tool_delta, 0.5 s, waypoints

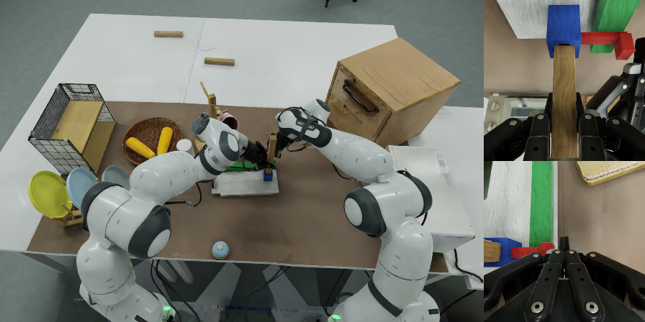R 95 1058 737, -56 82 -5, -4 3 100, 0. L 108 996 650, 71 70 2, -3 0 100, 23. Camera 1126, -1 83 55, 100 1 0

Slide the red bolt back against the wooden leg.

R496487498498500498500 L505500503500501500477
